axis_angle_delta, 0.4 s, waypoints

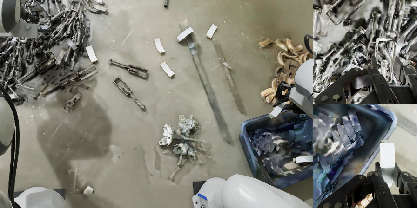R 294 -473 194, -15 11 -98, 67 75 -2, 21. L 572 357 97, 1 0 -100, -1 100 0, 31. Camera 111 122 1046, 21 -20 -96, -5 -98 20

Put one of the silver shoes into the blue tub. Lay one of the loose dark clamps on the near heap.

right position: -11.4 -8.5 1.0; rotation: -0.22 -0.81 0.54 2.4; gripper: 0.0
left position: 1.2 -0.3 -3.8; rotation: -0.08 0.23 -0.97 1.4; gripper: 0.0
